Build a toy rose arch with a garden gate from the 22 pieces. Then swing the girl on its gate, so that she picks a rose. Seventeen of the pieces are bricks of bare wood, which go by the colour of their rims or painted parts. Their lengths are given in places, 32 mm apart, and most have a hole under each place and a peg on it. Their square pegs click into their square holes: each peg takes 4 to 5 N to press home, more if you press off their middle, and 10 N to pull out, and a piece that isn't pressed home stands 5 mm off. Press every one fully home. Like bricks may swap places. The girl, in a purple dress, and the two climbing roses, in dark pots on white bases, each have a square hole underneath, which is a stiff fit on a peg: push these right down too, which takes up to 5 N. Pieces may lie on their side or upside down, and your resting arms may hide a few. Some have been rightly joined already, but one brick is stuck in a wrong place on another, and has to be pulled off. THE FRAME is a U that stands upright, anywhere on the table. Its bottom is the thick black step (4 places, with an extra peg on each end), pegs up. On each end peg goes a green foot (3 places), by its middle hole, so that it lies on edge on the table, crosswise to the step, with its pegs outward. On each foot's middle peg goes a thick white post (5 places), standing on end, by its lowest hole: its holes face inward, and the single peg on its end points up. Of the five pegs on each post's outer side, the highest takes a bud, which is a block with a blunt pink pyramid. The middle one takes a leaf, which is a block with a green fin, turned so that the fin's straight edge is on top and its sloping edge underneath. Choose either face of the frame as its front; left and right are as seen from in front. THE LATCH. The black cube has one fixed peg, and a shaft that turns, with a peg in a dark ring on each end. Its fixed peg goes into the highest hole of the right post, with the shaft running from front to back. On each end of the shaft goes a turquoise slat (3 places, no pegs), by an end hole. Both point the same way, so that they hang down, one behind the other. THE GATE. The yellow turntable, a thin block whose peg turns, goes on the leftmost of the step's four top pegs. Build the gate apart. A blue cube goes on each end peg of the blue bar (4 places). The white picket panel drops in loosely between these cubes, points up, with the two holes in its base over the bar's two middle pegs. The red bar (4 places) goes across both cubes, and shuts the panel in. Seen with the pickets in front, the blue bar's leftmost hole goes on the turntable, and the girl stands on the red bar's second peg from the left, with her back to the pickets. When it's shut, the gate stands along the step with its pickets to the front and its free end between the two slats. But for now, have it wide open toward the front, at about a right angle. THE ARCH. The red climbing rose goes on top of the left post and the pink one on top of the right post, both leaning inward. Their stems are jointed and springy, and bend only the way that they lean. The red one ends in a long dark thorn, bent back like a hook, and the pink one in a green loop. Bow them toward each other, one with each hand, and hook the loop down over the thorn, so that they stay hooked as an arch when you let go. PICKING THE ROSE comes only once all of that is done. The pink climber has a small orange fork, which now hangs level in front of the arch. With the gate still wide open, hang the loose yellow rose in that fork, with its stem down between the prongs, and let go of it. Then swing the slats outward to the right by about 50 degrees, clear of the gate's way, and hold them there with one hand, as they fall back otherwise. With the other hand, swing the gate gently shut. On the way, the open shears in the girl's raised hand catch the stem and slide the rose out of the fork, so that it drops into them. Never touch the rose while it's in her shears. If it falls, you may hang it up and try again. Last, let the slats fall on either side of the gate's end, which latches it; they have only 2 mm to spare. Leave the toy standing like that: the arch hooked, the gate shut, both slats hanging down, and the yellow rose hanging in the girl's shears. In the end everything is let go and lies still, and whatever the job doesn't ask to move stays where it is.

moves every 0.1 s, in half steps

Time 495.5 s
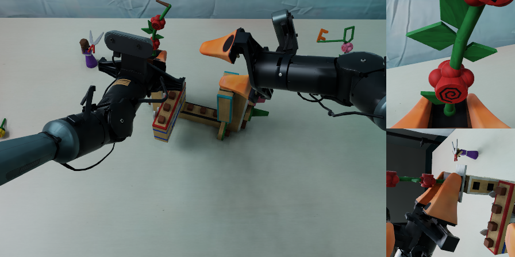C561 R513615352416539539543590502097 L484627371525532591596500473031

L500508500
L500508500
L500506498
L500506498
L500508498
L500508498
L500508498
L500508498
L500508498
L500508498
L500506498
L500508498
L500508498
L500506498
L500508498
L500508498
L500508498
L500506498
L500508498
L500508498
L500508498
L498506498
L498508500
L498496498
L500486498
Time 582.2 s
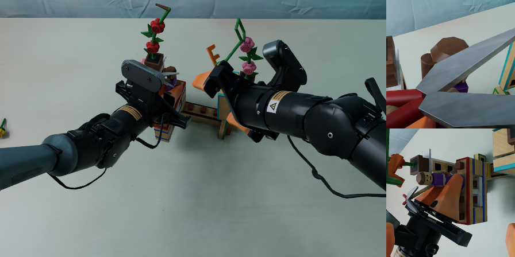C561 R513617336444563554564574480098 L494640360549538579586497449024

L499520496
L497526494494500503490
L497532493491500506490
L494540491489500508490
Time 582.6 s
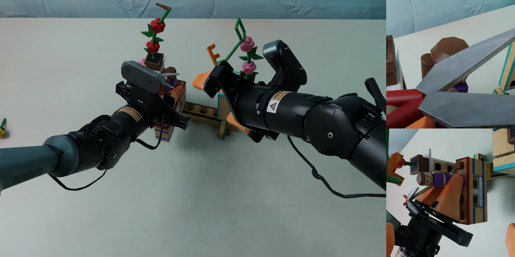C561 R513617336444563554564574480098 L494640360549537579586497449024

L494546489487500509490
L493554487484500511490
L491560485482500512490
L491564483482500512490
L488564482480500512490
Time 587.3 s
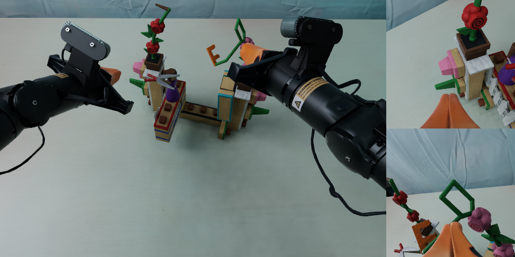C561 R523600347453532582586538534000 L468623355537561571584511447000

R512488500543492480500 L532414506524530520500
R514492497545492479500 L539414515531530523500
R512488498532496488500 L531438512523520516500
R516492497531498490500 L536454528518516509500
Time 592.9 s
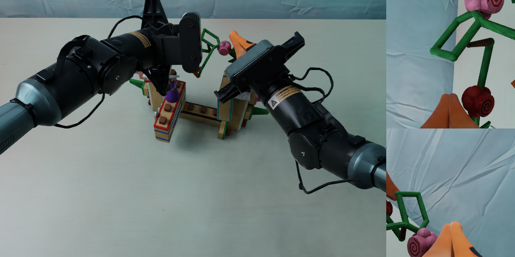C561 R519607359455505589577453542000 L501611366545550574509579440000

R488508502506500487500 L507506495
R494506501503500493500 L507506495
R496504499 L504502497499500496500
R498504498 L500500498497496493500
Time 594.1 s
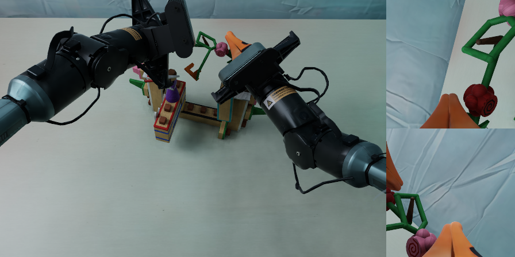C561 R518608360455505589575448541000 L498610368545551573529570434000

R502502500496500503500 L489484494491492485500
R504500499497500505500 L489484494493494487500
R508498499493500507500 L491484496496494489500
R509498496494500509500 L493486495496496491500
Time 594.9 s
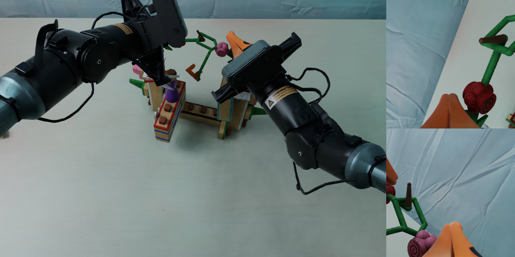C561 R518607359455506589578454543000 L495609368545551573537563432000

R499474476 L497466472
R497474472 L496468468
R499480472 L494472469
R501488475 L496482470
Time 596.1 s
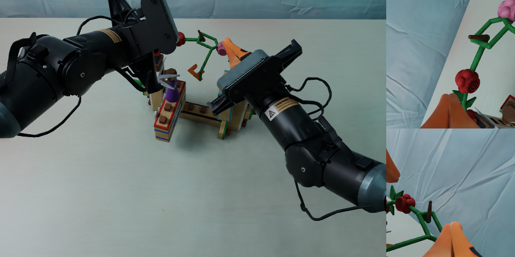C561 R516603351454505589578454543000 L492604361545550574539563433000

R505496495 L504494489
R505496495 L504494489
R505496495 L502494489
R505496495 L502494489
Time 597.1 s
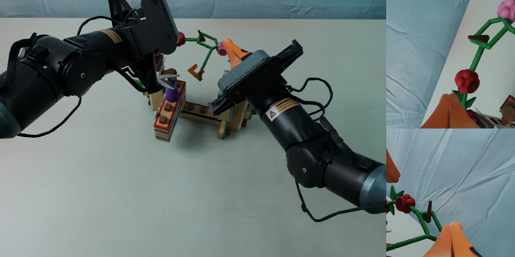C561 R516603351454505589578454543000 L492604361545550574538564433000

R504498497 L502494489
R504498497 L502494491
R504498497 L503496495
R504498497
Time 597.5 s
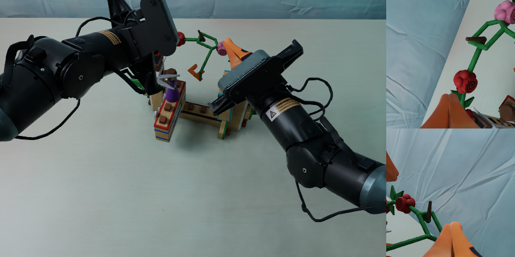C561 R516603351454505589578454543000 L492603360546550574538564433000

R504498497
hold
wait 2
R500500488 L489504486498498500500
R496500476 L479508474496496501500
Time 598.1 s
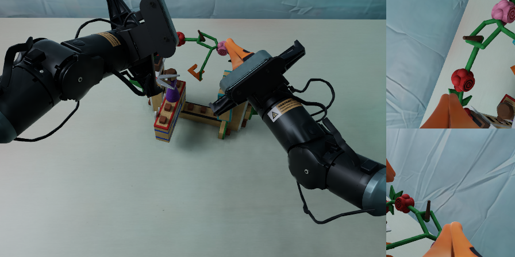C561 R517603350455505589578454542000 L492603358545550573538563433000

R494484477 L454522484490488500514
R495470483 L435532502486480501506
R496466491 L433538513484478499500
R498450500 L426540518482474499504
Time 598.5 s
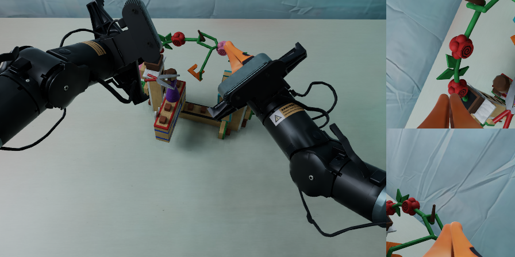C561 R516600347455506589577453543000 L483608358539555574544559432005

R501438506 L422542519482474499508
R502432510 L416544520479472498500
R504452509 L414546518479472498509
R503472506 L414548516479470498509
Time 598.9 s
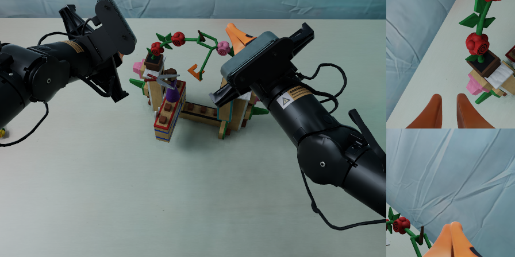C561 R516592348454506589577454543000 L470614361529562573554553434017

R501488504 L417550516479470496500
R501490504 L417552514477470496509
R503488504 L415556512477470496509
R503488504 L416558510477472496500
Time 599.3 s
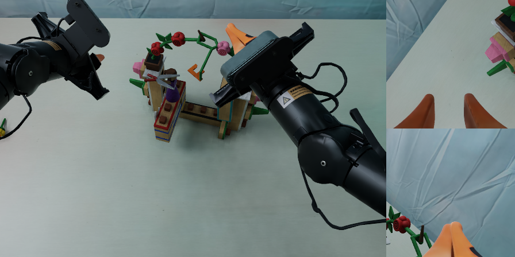C561 R516592348454506589577453543000 L457619363518568571565546439027

R501488504 L415560504477472494508
R501488504 L417560502477470494508
R500488502 L420556499476470492500
R500488502 L422556495476470492508
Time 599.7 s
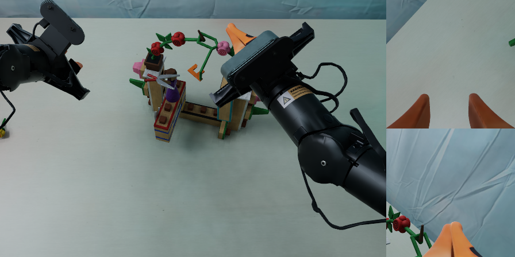C561 R516592348454506589577453543000 L443626363510575566574538445037

R500488502 L419556491476470492508
R500486502 L425554490478470492500
R500486502 L424556486478470490505
R500486502 L421556482477468488500
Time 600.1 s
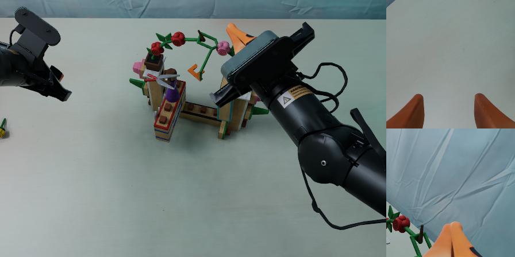C561 R516592348454506589577453543000 L430633362503580559583531454045

R500486502 L427554481480470490500
R500488502 L429554479477470488500
R500490502 L428556475477470488500
R500494502 L434552474479472488500
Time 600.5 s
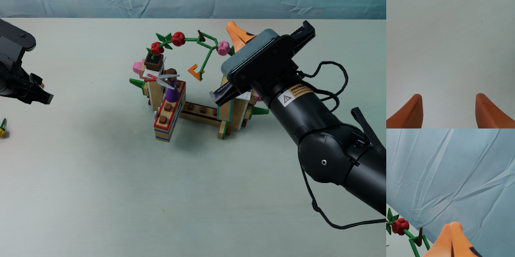C561 R516591348454506589577454543000 L418639359498586552591523466046

R500494502 L433552470479470488500
R500494502 L431554466479468486500
R500496502 L439550469481470485500
R500496502 L440552465481470485500
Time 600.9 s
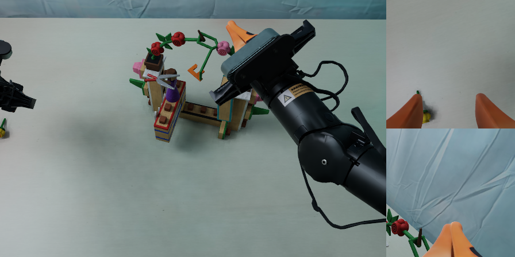C561 R516591348454505589577454543000 L407645355496590544596515479046

R500496502 L440556461481468483500
L446552463481470485500
L448552461481470485500
L454552462483472485500
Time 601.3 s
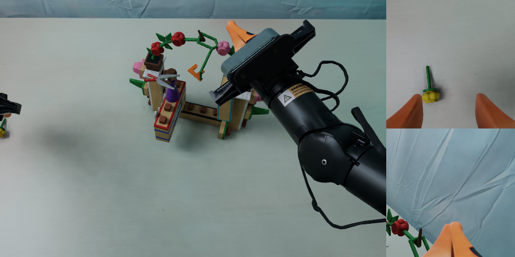C561 R516591348454505589577454543000 L398652350495593536599508493046

L456550462483474485500
L472540471488480488500
L479538477490484490500
L484538481490486490500
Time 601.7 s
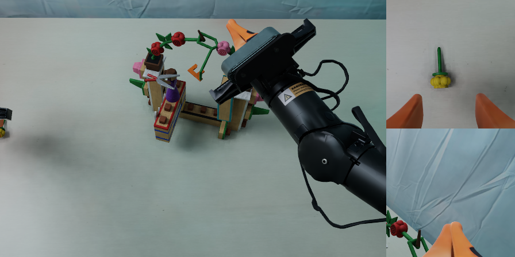C561 R516590348454505589578454543000 L393657346496595531600503502046

L485538485492488491500
L485536487493488493500
L488530490495490493500
L491528496495494495500
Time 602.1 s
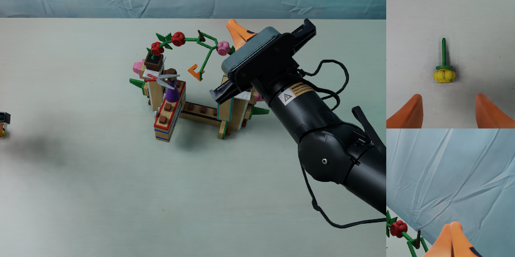C561 R516590348454505589578454543000 L391660344497596529600501506046

L494526499497496496500
L496528503
L494528503
L496526501
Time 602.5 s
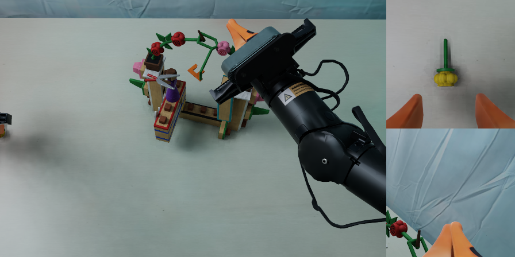C561 R516590348454505589578454543000 L391663344498596529600500508046

L498520498
L498516498
L498514498
L497514496
L498512498
L498512498
L497512496
L498512498
L498512498
L498512498
L498512498
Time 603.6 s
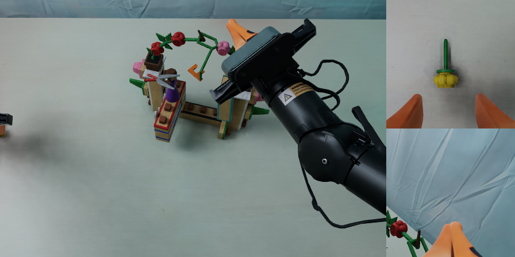C561 R516590348454505589578454543000 L391664344498596528600500508046

L498512498
L498510498
L498504498
hold
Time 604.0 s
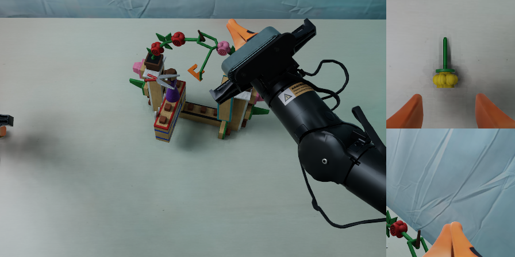C561 R516590348454505589578454543000 L391665344498596527600499508046

hold
L495516505
L492528510
L492528510
L494526509
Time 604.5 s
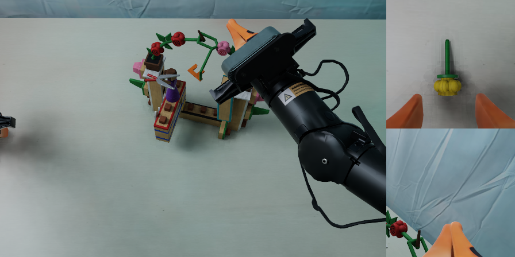C561 R516590348454505589578454543000 L390669345498596527600499508046

L495522507
L497516507
L499514504
L501514504
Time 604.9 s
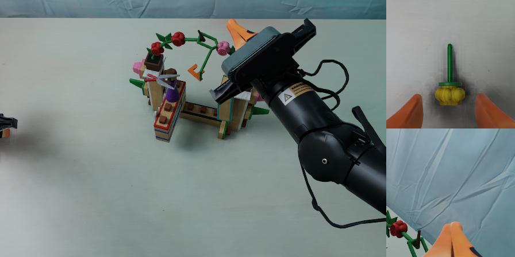C561 R516590348454505589578454543000 L389671346498596528600499508046

L501516504
L500514502
L502512502
L502510502
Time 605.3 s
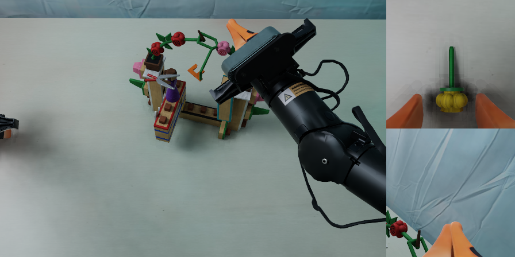C561 R516590348454505589578454543000 L389673347498596528600500509046

L502510502
L502510502
L502508500498500500495
L502504500498500500495
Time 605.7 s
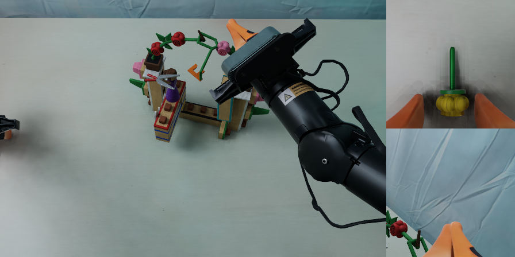C561 R516590348454505589578454543000 L389674347498596527600499509043

L502502500498498500492
L502502500500500500492
L502502500500500500492
L502502500498500500495
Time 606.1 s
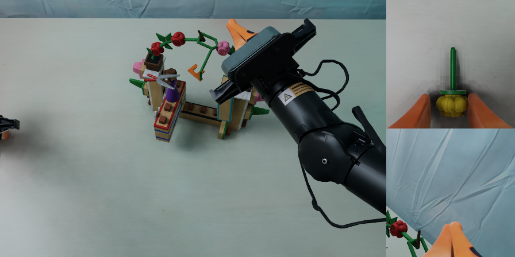C561 R516590348454505589578454543000 L389675347498596528600499509032

hold
hold
hold
hold
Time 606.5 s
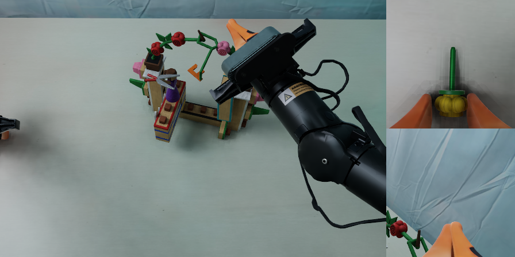C561 R516590348454505589578454543000 L389675347498596527599499510031

L502500500500502500495
L502500500500502500495
L500500500500502500492
L502500500500500500492
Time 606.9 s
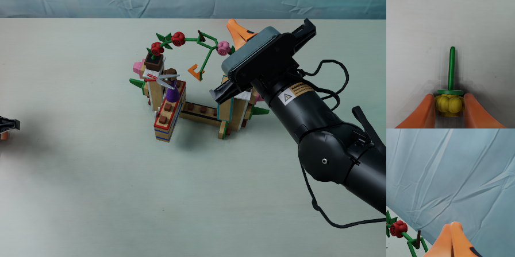C561 R516590348454505589578454543000 L389675347498596527600499510026

L502500500500500500492
L502500500500502500495
L502500500500502500495
L500500500500502500506
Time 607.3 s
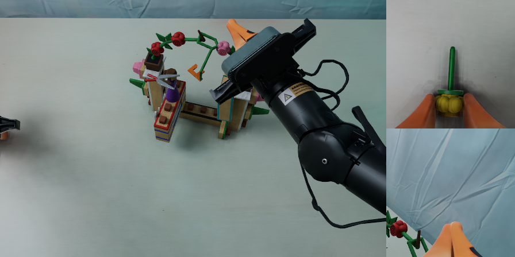C561 R516590348454505589578454543000 L389675347498596527600499510026

hold
hold
hold
R493522493502494487500 L502480500
R486544488505490473500 L502460500
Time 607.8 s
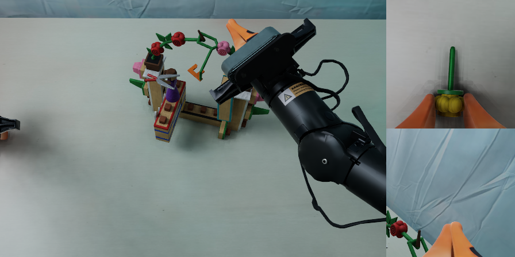C561 R516591348453505588576452543000 L389674347498596527600499510026

R479564484507486462514 L525444501499504496500
R476576480508482458506 L546432508501506494500
R481560483506486466500 L545444510503506493500
R483552483507486472500 L558460507502506489500
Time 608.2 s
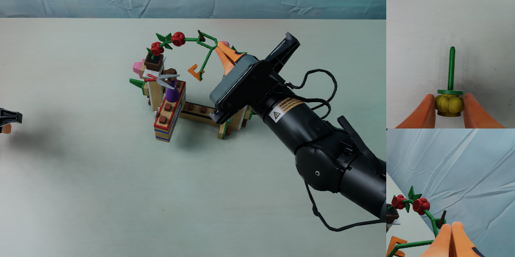C561 R513600345448512585562437547003 L395667347502597525600496505026

R484550481507486474507 L571474507501506485500
R484556479507484472507 L587478508501508484500
R483560477505484471509 L593480505501510484500
R483562475505484471506 L594482501501510482500
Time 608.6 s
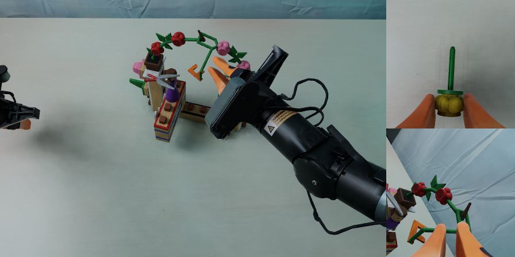C561 R511608342444517581549428549013 L408665349511596525599488500026

R483562475505482471500 L595484494499510482500
R482562471505480471506 L595486488497512482500
R481562467505480471506 L595488486497512482500
R483564466503480473500 L595488484497512482500
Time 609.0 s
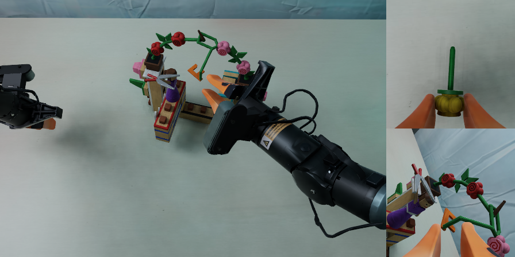C561 R509617338440524576534421551020 L423664349521595522598480494026

R483564465503478473506 L594488480497512482500
R483566463503476473506 L593486476496512480500
R484564460503476475500 L593486476496512480500
R486566460501476475500 L592486472496512480500
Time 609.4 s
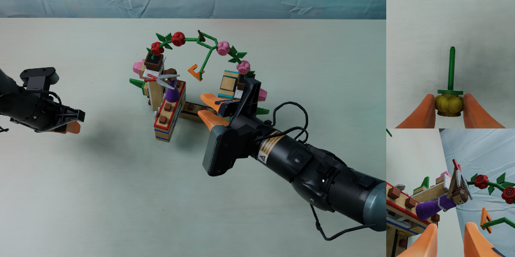C561 R507626333435531569516416552025 L438664346531593518595470489026

R486566458501476475500 L592486468497514482500
R486566456501476475500 L591484466495514483500
R487566454499476476500 L589484463495514483500
R489568451499474476500 L588484459494514481500
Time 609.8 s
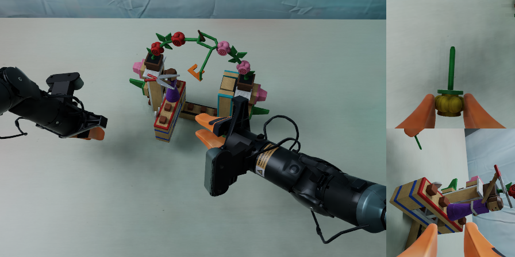C561 R506635328432539562500415553025 L452663341541591512591462483026

R491568451499474476500 L586484457494514481500
R490568449500474478500 L585482455492514481500
R491566451500474480500 L584482451492514481500
R491564451500474480500 L584480449492514481500
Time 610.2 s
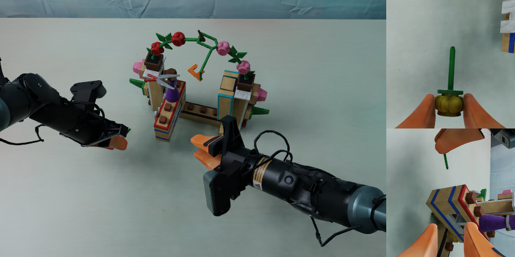C561 R505645322430547554484416553025 L466662335549587505585453479026

R487556462499478484500 L581480446492514481500
R484550470499482486500 L579480442492514481500
R486542478500486490500 L573480445493512483500
R488530482500490492500 L551482458495510487500
